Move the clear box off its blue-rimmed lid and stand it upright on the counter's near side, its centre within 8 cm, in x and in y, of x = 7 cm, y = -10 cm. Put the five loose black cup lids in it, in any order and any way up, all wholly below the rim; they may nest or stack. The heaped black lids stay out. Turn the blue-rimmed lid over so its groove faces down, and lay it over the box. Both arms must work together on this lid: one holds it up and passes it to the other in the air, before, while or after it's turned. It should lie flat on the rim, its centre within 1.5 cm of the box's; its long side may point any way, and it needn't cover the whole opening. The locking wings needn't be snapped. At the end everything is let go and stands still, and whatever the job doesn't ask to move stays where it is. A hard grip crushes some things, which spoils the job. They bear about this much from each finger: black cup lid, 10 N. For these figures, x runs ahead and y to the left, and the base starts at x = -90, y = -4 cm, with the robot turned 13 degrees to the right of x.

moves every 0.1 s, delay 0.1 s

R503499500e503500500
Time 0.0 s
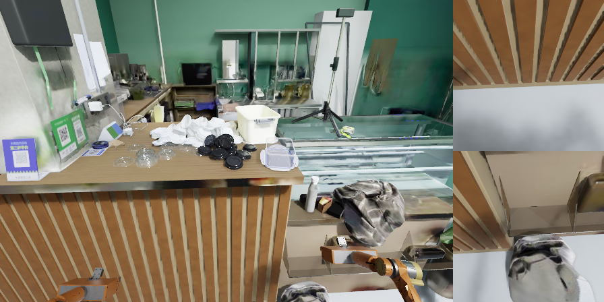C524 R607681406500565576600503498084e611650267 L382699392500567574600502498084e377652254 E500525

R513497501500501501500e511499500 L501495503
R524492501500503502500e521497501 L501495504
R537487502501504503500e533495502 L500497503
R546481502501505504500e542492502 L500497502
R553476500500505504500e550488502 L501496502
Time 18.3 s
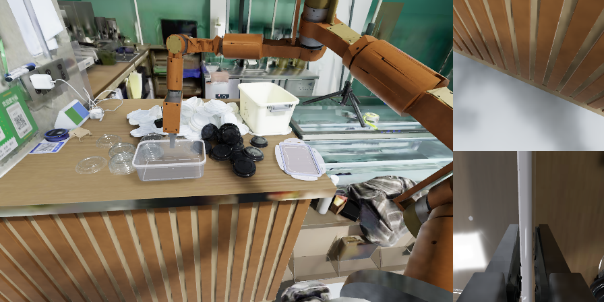C534 R460597396490599487486511598005e549514388 L320700305461567562585502552084e390653186 E468534

R501518499
R500511500
R500507500
R500503500500500499526
R500500500499500500526
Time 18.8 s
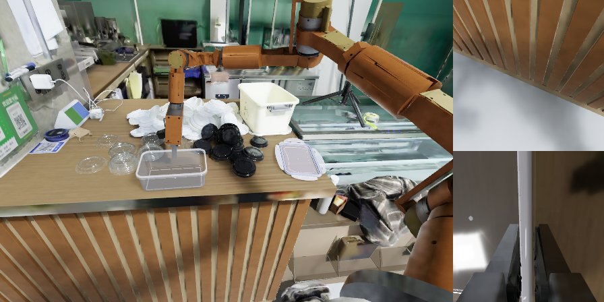C534 R461604397491599487487511598012e548518390 L320700305461567562585502552084e390653186 E468534

R500500500500500500511
hold
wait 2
R500475500
R501451500
R518451509502492500540
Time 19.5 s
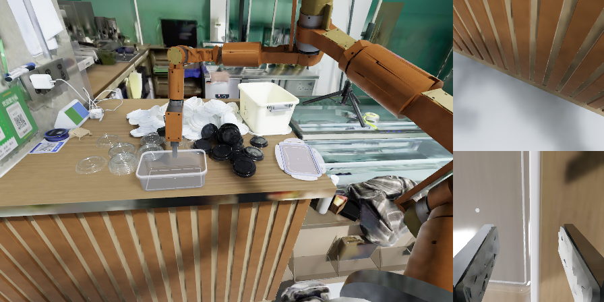C534 R462598396492599487487512598030e549516389 L320700305461567562585502552084e390653186 E468534

R537462518504484500540
R526480513502490500528
R507494504500498500507
hold
hold
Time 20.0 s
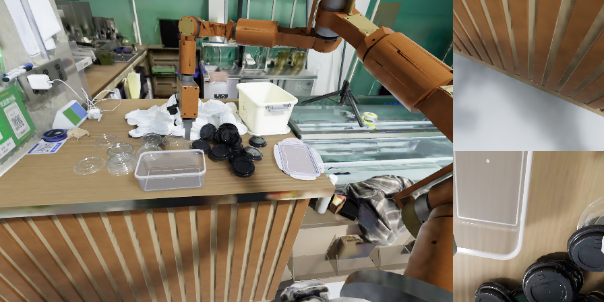C534 R471585401493599489473509596077e556509389 L320700305461567562585502552084e390653186 E468534

hold
hold
R507504502501496499500e505504503
R522515507502487499500e517515512
R539525514503477499500e533527520
R552528523505472499500e545534522
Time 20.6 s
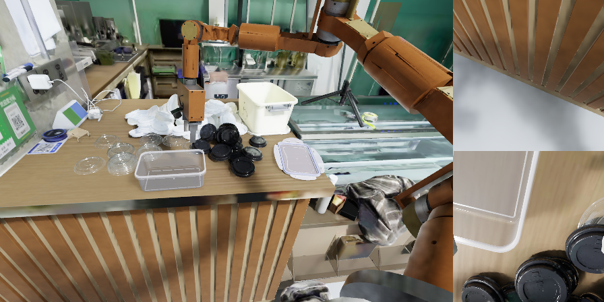C534 R476589402496599490459507591077e561513391 L320700305461567562585502552084e390653186 E468534

R554523527507472499500e548533519
R548516527508477499500e543527513
R531508519506486499500e528517507
R513503508502495500500e511507502
R502501502
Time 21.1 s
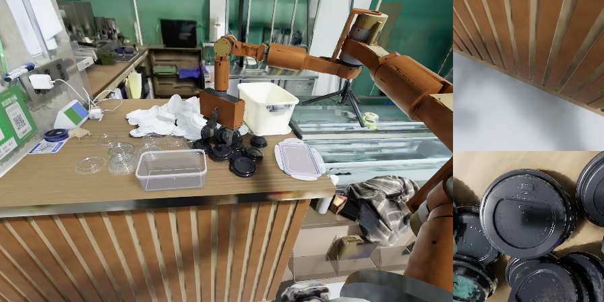C534 R498597414500600500427500569077e580526398 L320700305461567563585502552084e390653186 E468534

hold
hold
hold
R503515499506500497500
R505530498511500495500
R503522498508499496500
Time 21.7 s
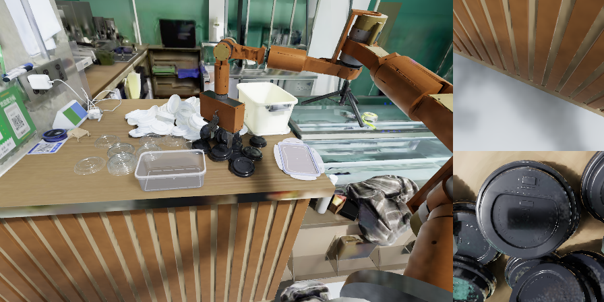C534 R498601414502600506427497569077e580526398 L320700305461567562585502552084e390653186 E468534

R501513500503500498500
R500513501
R500510501
R501506501
R500502500500500500495
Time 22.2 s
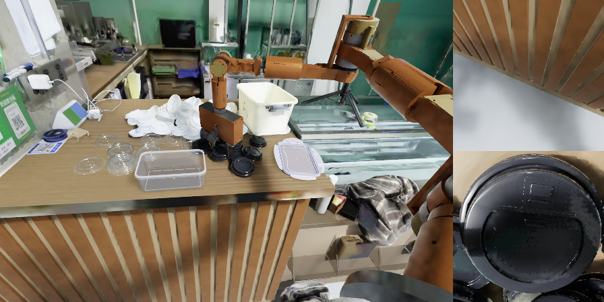C534 R499609414505599511427496568077e579528399 L320700305461567562585502552084e390653186 E468534

R500501500500500500495
R500500500500500500495
R500500500500500500495
R500500500500500500495
R500500500500500500495
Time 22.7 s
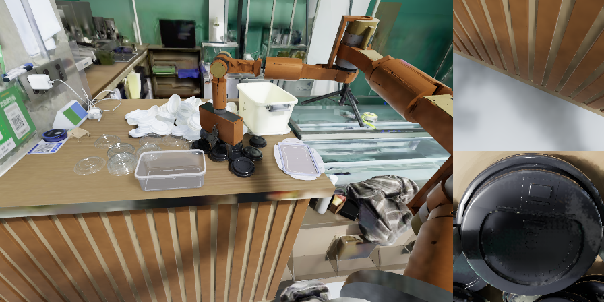C534 R499609414505599511427496568070e579529399 L320700305461567562585502552084e390653186 E468534

R500500500500500500495
hold
hold
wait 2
R496481494
R491463488
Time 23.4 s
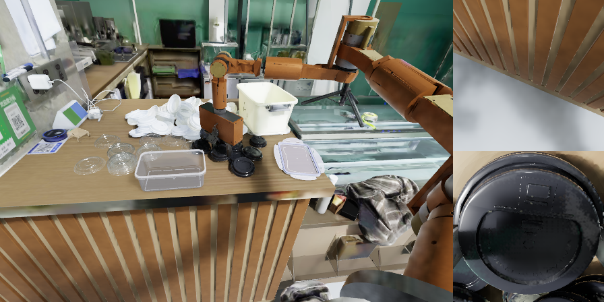C534 R499608413506599511427497568067e578528399 L320700305461567562585502552084e390653186 E468534

R482452485494502504500
R477450483488503506500
R485470490492502504500
R495492497
R500500500
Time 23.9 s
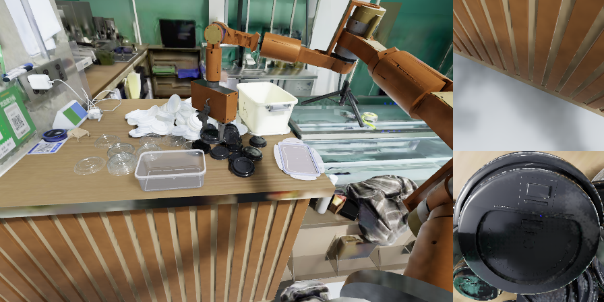C534 R491589407500600500429500571067e573522397 L320700305461567562585502552084e390653186 E468534

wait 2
R488500494e488500499
R458500479e460501494
R427502458e429503486
R413504441e414504477
R422505438e421504472
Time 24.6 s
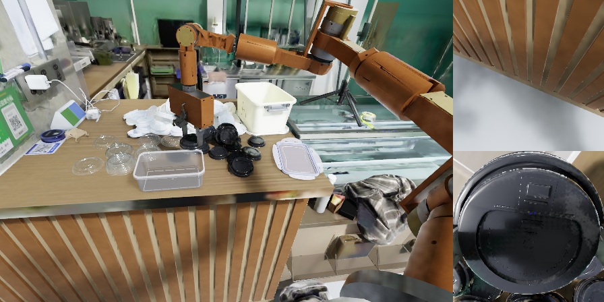C534 R471590396500600500430500571067e557523394 L320700305461567562585502552084e390653186 E468534

R449504454e448504478
R479502479e478502489
R496500497
hold
hold
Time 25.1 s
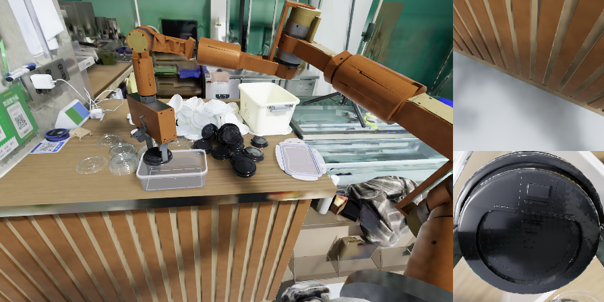C534 R453591380500600500429500570067e536525386 L320700305461567562585502552084e390653186 E468534

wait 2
R501515500
R500530500
R501526500
R501526500
R500532500
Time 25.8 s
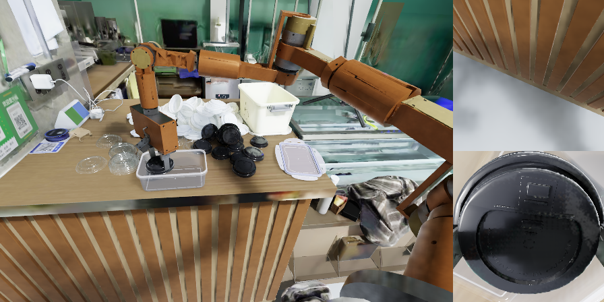C534 R453600381500600500429500570067e537529388 L320700305461567562585502552084e390653186 E468534

R501526500
R501515500
R501510500
R500506499500500500504
R500502500
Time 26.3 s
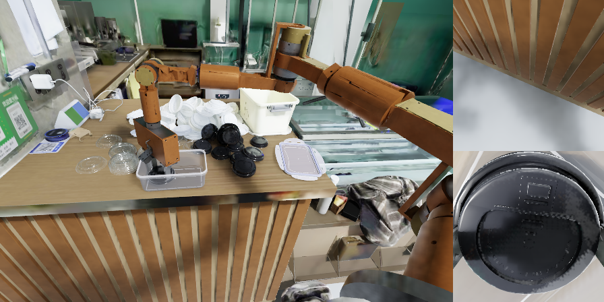C534 R453610382500600500429500571068e537534389 L320700305461567562585502552084e390653186 E468534

hold
hold
hold
hold
R501475500
R501451500
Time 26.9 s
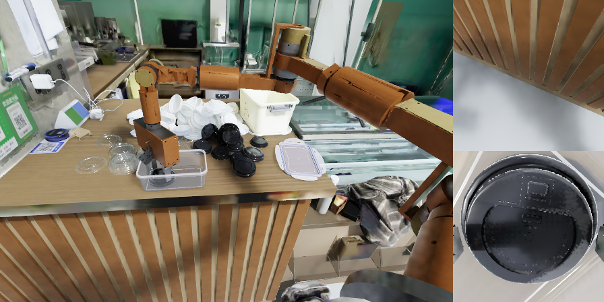C534 R454609381501600500429500570070e539533390 L320700305461567562585502552084e390653186 E468534

R510450516498504507500
R522461533496508514500
R529467543496511517500
R528467542496511517500
R518480525497506509500
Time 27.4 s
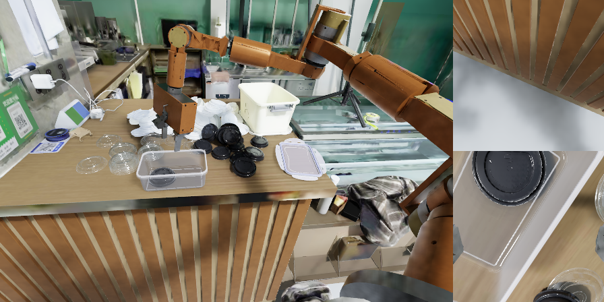C534 R462587394481598496438491578070e557526395 L320700305461567562585502552084e390653186 E468534

R506494508
R500500499
hold
hold
R507511515498502504500e518510506
R529535552494506514500e559531514
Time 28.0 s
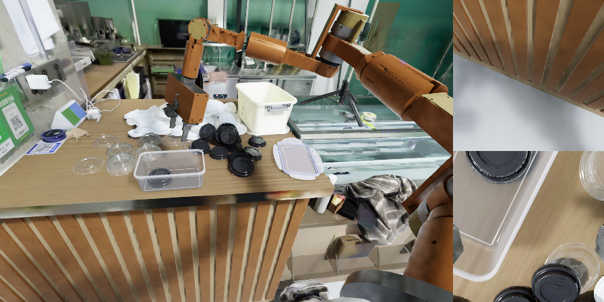C534 R464584398474596495441489580070e568526397 L320700305461567563585502552084e390653186 E468534

R555550581494511519500e592541512
R558542572497512514500e579530504
R532520533499507505500e537512499
R507503506
hold
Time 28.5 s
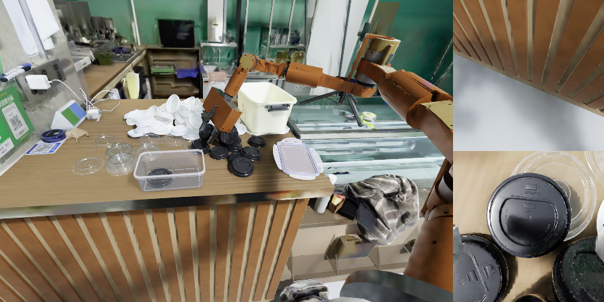C534 R484600425454589494455483588070e596539400 L320700306461567563585502552084e390653186 E468534

hold
hold
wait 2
R495513499
R490526498500500501500
R490524498
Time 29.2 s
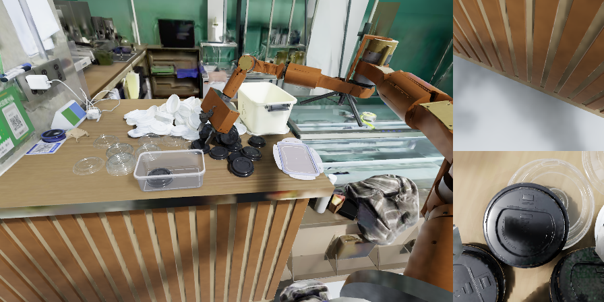C534 R481603424453588494456482588070e595539400 L320700306461567563585501552084e390653186 E468534

R493517498
R495509499
R497506499
R499503500500499500495
R499501500500499500495
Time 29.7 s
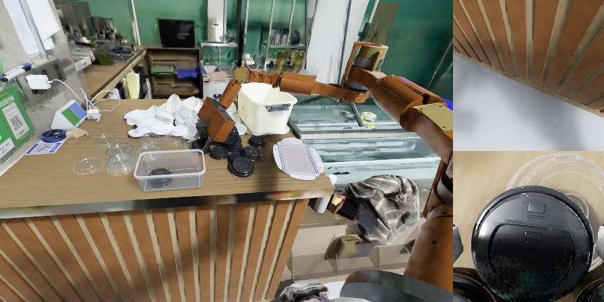C534 R478609423453588494455482588069e592543401 L320700306461567563585501552084e390653186 E468534

R500500500500500500495
R500500500500500500495
R500500500500500500495
R499501500500500500495
R500500500500500500495
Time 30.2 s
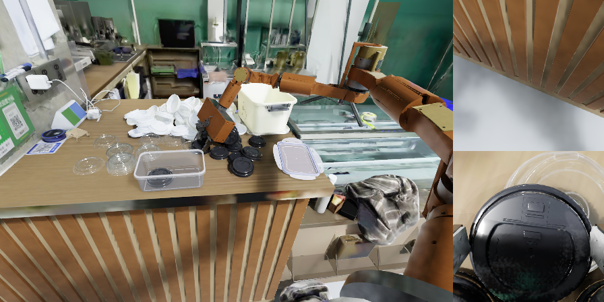C534 R478610423453588494455482587061e592543401 L320700306461567563585501552084e390653186 E468534

hold
hold
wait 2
R495482494
R490463488
R494450481499493495500
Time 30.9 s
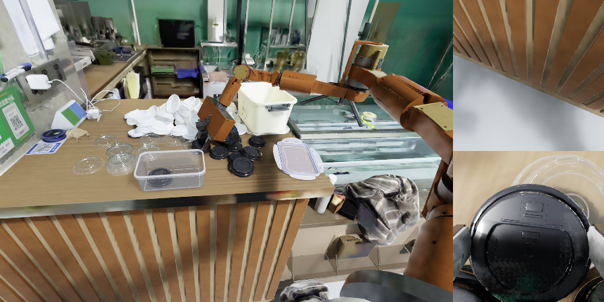C534 R478606422454589494455483588059e591541401 L320700306461567563585501552084e390653186 E468534

R501447477498487490500
R502453466498485489500
R504462455498485489500
R502480471499491493500
R500493492
